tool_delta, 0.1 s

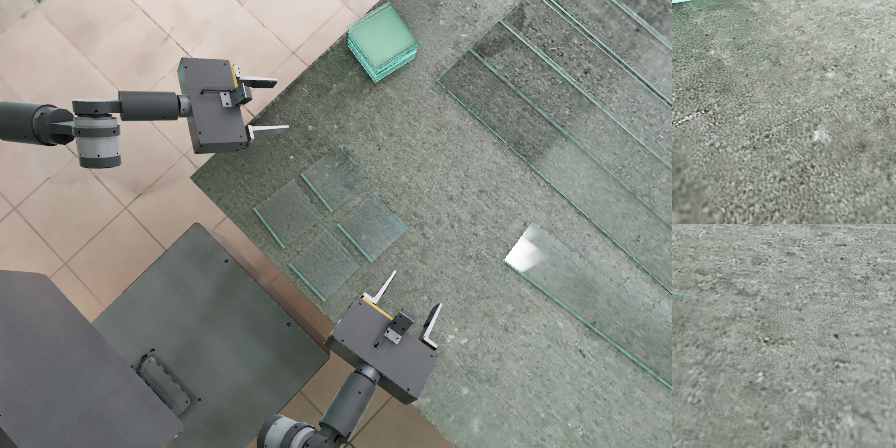R 131 785 1, 51 48 71, 81 0 -59, 84. L -115 797 350, 85 48 21, 24 -1 -97, 85. Base. Head 0 48. Camera 885, 0 99 16, 100 0 0

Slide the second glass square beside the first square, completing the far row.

done
